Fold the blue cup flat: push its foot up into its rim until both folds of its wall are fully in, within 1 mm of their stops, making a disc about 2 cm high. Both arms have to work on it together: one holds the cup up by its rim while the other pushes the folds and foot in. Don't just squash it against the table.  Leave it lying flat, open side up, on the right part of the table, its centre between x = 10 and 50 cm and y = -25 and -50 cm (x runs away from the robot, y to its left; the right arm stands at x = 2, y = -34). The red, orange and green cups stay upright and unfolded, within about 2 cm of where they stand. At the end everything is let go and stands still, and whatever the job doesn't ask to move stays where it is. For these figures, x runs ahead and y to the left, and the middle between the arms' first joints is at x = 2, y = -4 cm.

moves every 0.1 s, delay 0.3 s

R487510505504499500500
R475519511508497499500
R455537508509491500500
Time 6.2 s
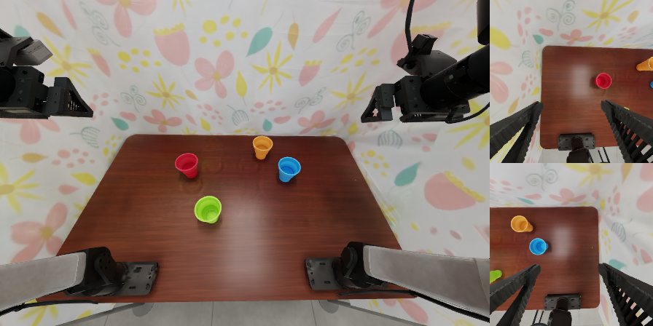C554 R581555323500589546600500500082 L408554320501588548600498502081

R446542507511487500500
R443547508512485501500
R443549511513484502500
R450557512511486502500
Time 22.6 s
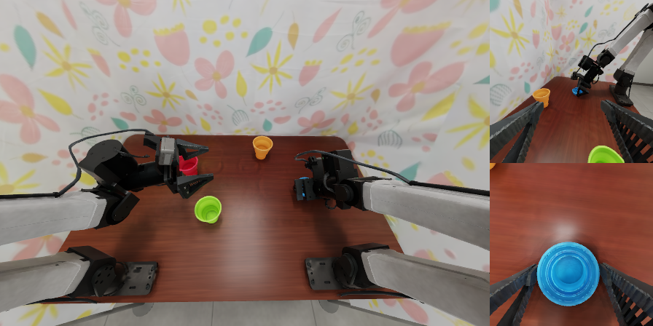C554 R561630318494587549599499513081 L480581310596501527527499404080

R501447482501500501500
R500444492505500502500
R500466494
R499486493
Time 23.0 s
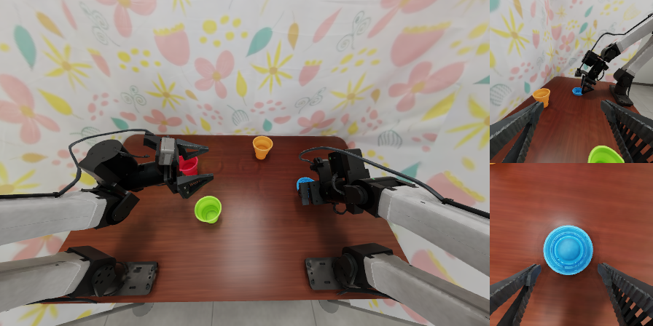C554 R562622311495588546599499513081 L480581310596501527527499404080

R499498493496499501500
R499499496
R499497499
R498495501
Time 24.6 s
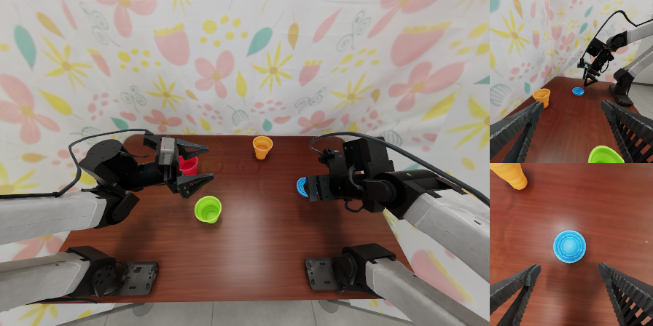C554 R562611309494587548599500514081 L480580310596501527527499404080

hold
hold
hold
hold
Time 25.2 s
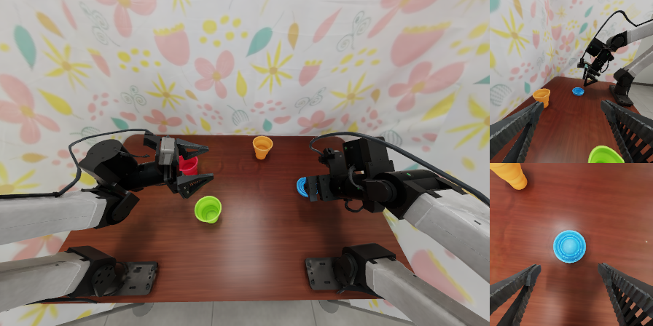C554 R562611309494587548599499514081 L480580310596501527527499404080

done
